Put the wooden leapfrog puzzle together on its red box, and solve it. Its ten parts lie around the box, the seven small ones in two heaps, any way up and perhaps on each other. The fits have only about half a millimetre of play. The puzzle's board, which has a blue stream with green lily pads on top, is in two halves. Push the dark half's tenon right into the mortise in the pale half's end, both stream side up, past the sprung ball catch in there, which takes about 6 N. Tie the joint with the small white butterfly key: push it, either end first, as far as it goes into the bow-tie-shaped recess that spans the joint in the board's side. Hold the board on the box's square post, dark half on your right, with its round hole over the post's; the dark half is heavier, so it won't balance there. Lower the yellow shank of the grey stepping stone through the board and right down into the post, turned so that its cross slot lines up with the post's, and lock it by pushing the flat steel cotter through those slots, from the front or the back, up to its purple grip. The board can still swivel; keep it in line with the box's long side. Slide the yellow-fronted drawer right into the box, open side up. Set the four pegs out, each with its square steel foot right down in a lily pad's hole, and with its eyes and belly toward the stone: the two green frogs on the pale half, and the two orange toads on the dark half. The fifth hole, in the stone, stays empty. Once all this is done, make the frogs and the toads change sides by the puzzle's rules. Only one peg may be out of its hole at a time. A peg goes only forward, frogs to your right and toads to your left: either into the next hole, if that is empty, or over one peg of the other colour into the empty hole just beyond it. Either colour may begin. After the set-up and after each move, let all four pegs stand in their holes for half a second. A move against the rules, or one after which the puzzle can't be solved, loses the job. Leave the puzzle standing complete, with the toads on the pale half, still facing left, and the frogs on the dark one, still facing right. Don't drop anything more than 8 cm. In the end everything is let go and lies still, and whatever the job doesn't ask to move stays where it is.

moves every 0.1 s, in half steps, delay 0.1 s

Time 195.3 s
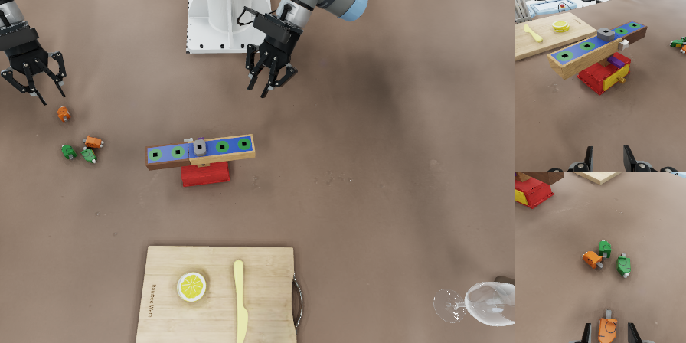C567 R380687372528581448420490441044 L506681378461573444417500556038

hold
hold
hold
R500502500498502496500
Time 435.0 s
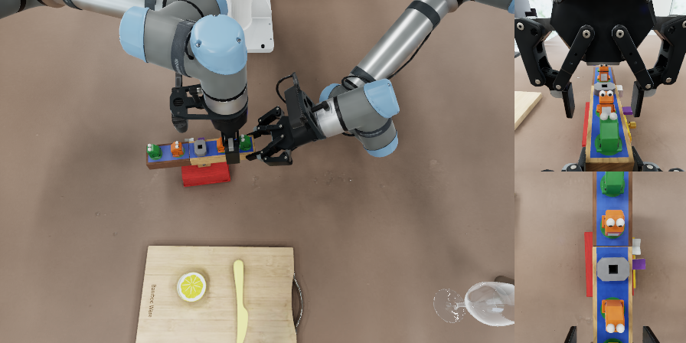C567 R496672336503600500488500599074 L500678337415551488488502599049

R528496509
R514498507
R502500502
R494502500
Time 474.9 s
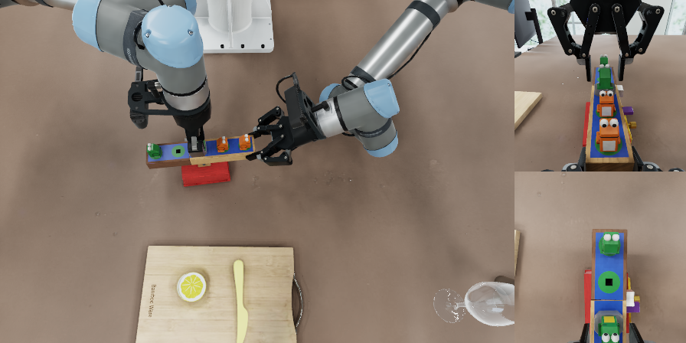C567 R475668334500600500488500599047 L500678337415551488488502599049

R502500500500500500460
R502500500500500500460
R502500500500500500460
hold
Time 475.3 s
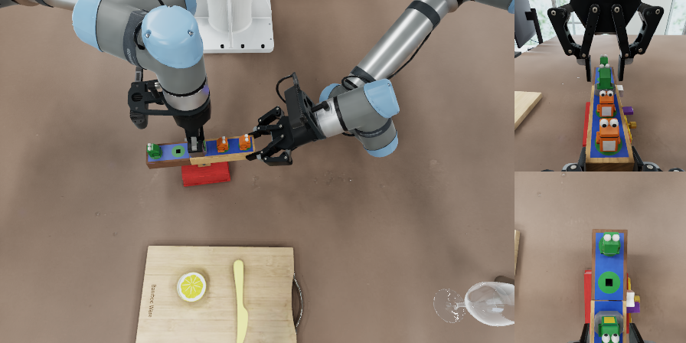C567 R475668334500600500488500599037 L500678337415551488488502599049

R502500500500500500464
R502498500500500500479
R502498500500500500482
R502498500500500500482
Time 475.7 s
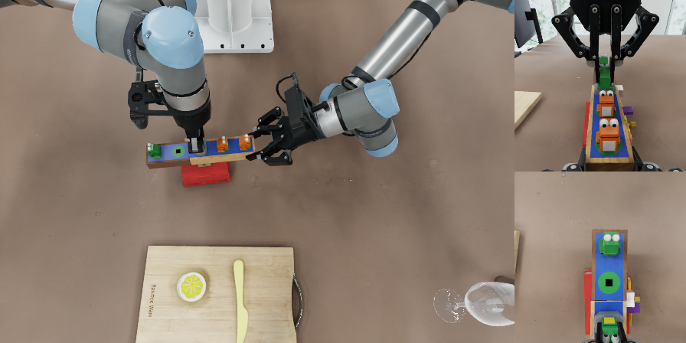C567 R475668334499600500488500599018 L500678337415551488488502599049

R502498500500500500482
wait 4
R500494502
R500486502
R500480502
R500472500
R498464500
R498460500
R498466500
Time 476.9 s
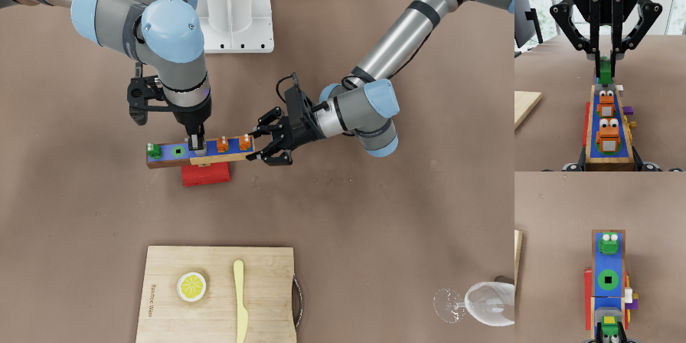C567 R476665335500600500488500599018 L500678337415551488488502599049

R496476500
R498486500
R498494500
R498496500
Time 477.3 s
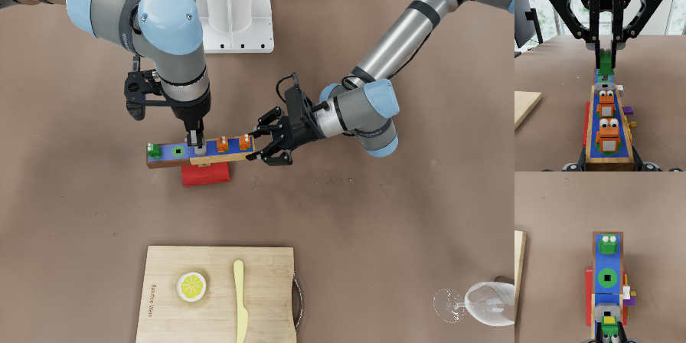C567 R476662335500600500488500599018 L500678337415551488488502599049

hold
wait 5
R472514495500502498490
R422534489500502494490
R398542488500504492490
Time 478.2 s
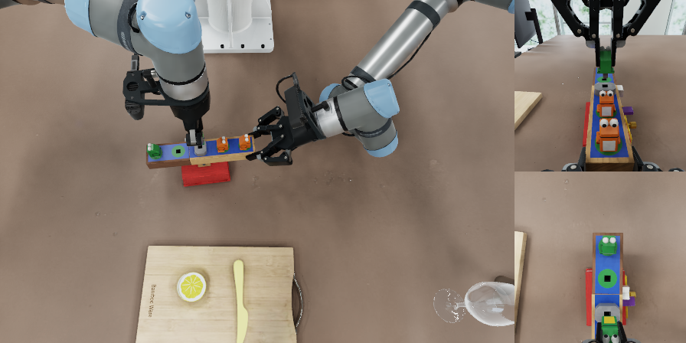C567 R474662334500600500488500599018 L500678337415551488488502599049

R410536490500502492490
R436526493
R464514496
R482508499
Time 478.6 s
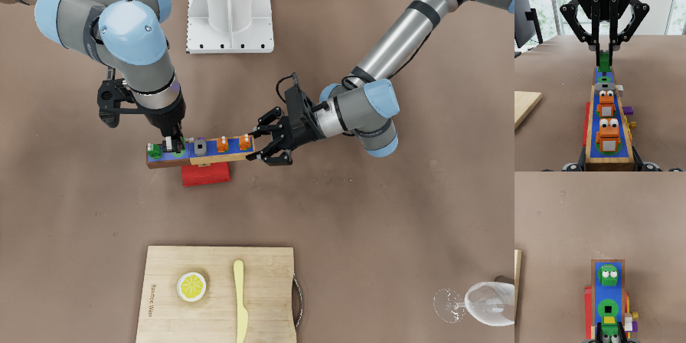C567 R464666333503600500489500599018 L500678337415551488488502599049

R492504500
R496502500
hold
hold
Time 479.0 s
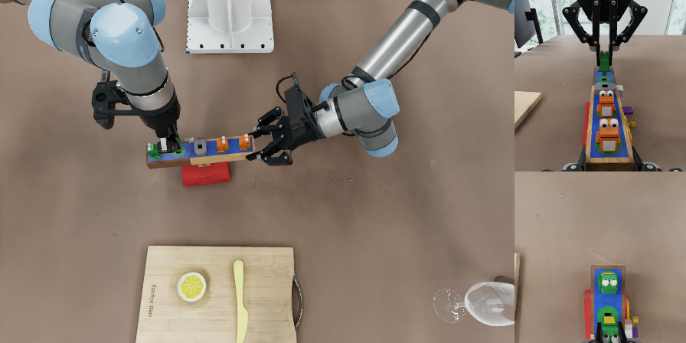C567 R463667333503600500489500599018 L500678337415551488488502599049

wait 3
R500502500
R500504500
R500506500
R500506500
R500508500
R500508502
R500510502
R500510502
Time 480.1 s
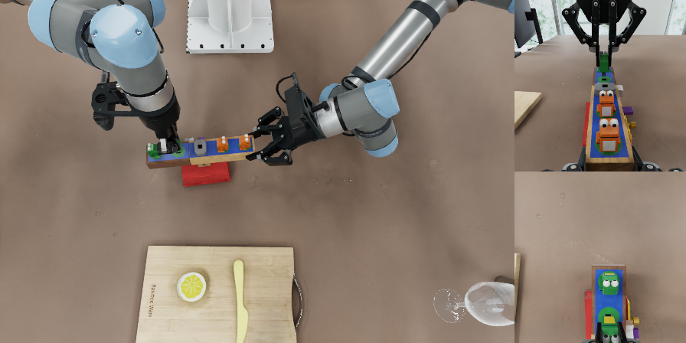C567 R463667333504600500489501599018 L500678337415551488488502599049

R500508502
R500506502
R500506502
R500506502
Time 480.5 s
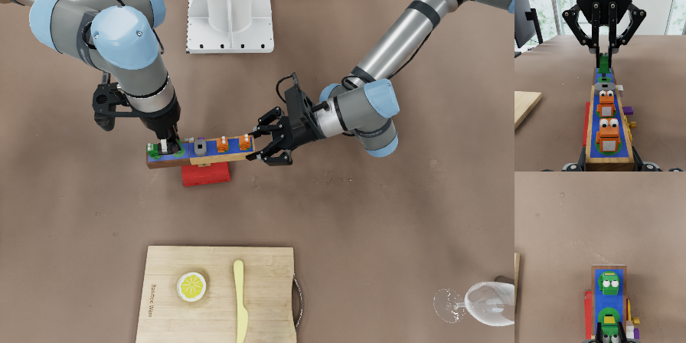C567 R463668333504600500489501599018 L500678337415551488488502599049

R500508502
R500508502
R500508500
R500506500
R500506500
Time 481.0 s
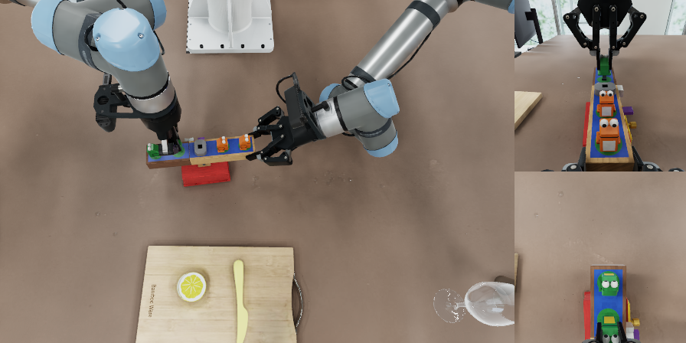C567 R463669333503600500489500599018 L500678337415551488488502599049

R500506500
R500506500
R500506500
R500506500
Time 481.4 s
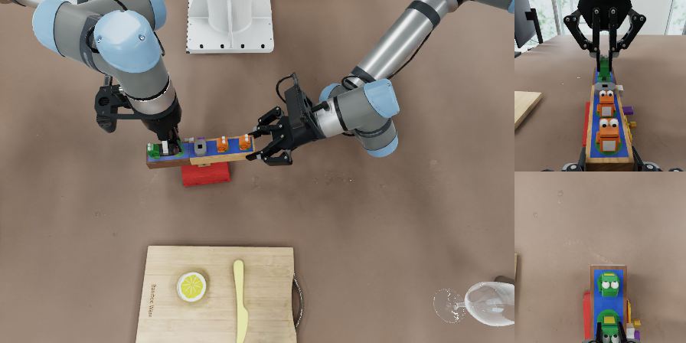C567 R463670333503600500489500599018 L500678337415551488488502599049

R500506500
R500506500
R500508500
R500508500
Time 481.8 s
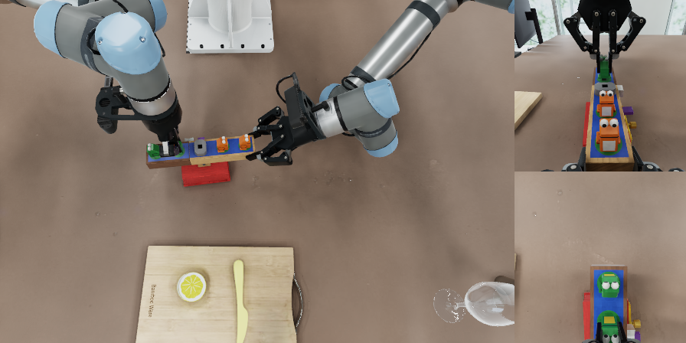C567 R463671333503600500489500599018 L500678337415551488488502599049

R500508500
R500508500
R500506500
R500506500
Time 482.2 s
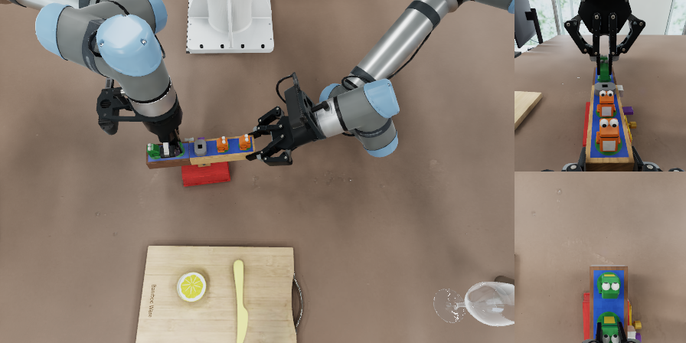C567 R463671333503600500489500599018 L500678337415551488488502599049

R500506500
R500504500
hold
hold
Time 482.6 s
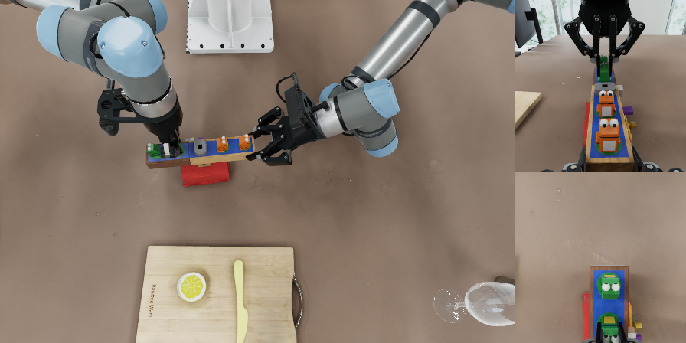C567 R463672333503600500489500599018 L500678337415551488488502599049

hold
hold
R498500500500500500532 L500500500500500500526
R498500500500500500532 L500500500500500500526
R498500500500500500533 L500500500500500500526
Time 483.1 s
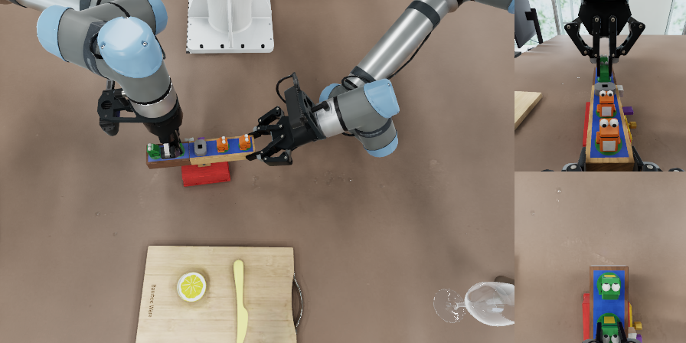C567 R463672333503600500489500599018 L500678337415551488488502599049

R498498500500502500533 L500500500500500500526
R500486500500500500528 L506494500500500500521
R500474500500500500512 L510488502500500500505
R500462500 L514482503
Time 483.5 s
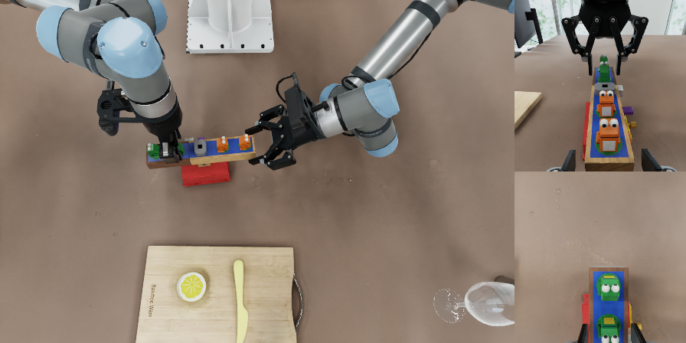C567 R463672333503600500489500599051 L501678337415551489488502599075

R502452498 L518478501
R502448498 L520476501
R504448498 L520476501
R502452498 L518478501
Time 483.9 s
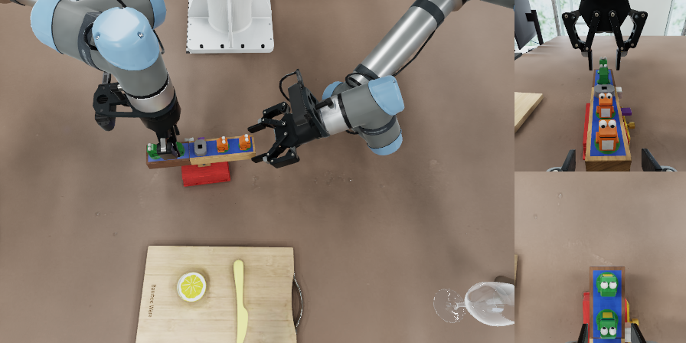C567 R462667333503600500489500599051 L503675338415551489488502599075

R502422498 L536456504
R502390498 L554432506
R502402498 L550438506
R502424498 L538452504
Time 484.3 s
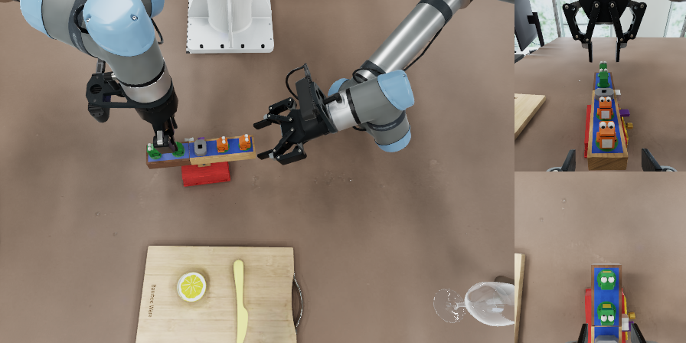C567 R462658333503600500489500599051 L507670338415551489488502599075

R502454498 L524470503
R502474498 L512484501
R502488498 L506492500
R502496498 L504496500
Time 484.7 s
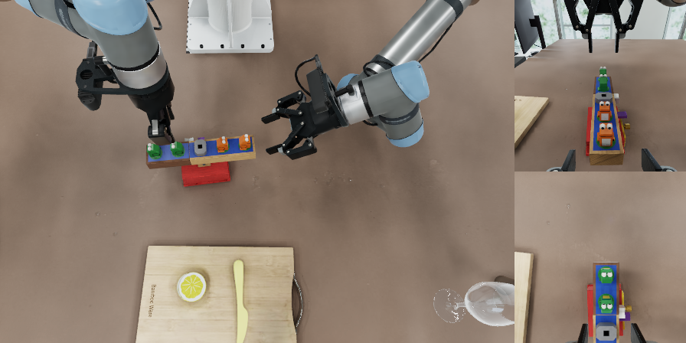C567 R462652333503600500489500599051 L510666339415551489488502599075

R502504500
R502508500
R500508500
R500508500
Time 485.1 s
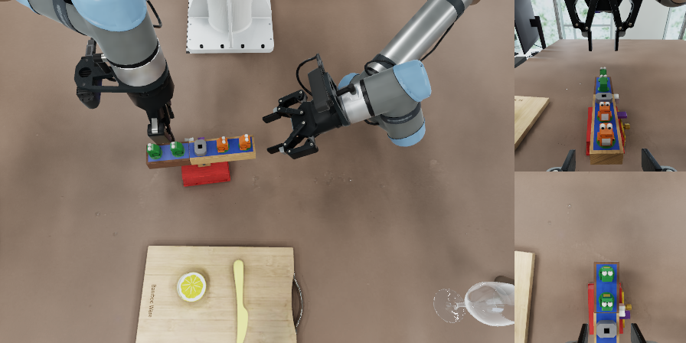C567 R463651333504600500489501599051 L510666339415551488488502599075

R500508500
R500506502
R498506502
hold
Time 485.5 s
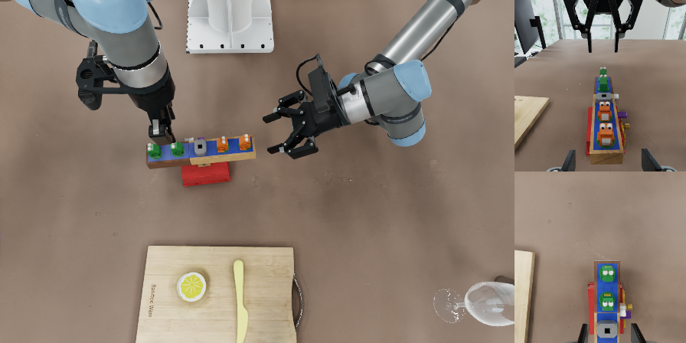C567 R463652333504600500489501599051 L510666339415551488488502599075

hold
hold
hold
hold
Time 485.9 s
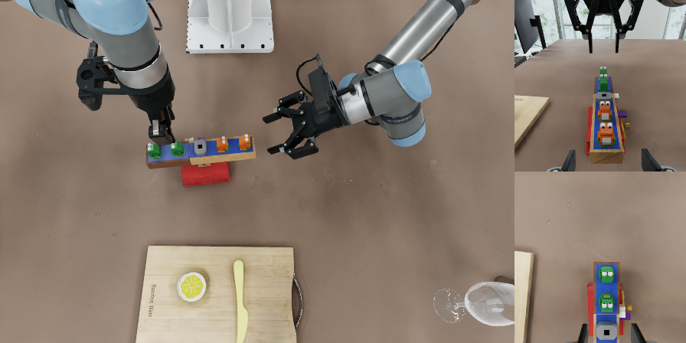C567 R463652333503600500489500599051 L510666339415551488488502599075

hold
hold
hold
hold
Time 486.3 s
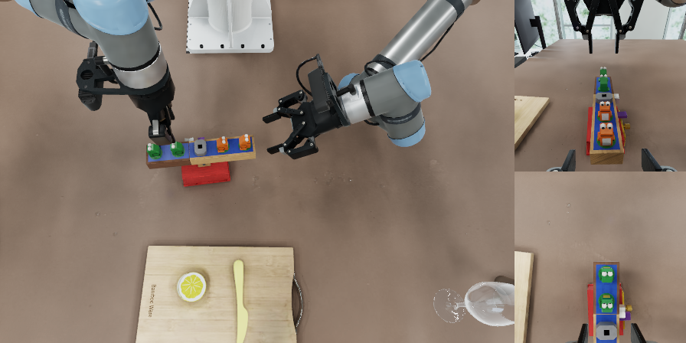C567 R463652333503600500489500599051 L510666339415551488488502599075

hold
hold
hold
hold
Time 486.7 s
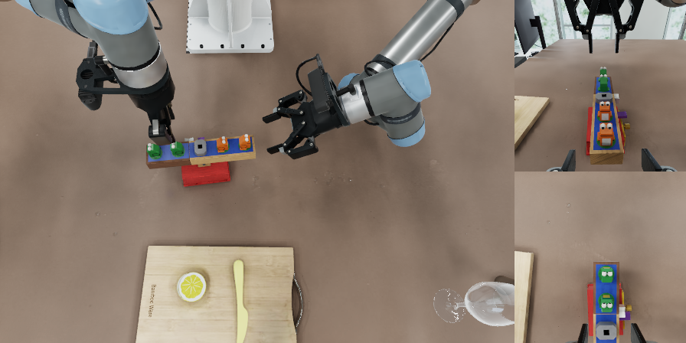C567 R463652333503600500489500599051 L510666339415551488488502599075

hold
hold
hold
hold
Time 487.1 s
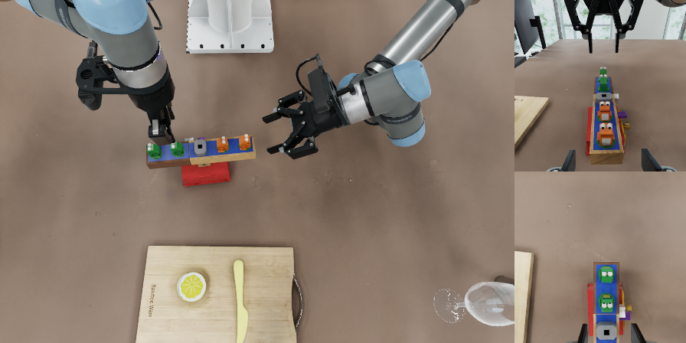C567 R463652333503600500489500599051 L510666339415551488488502599075

done
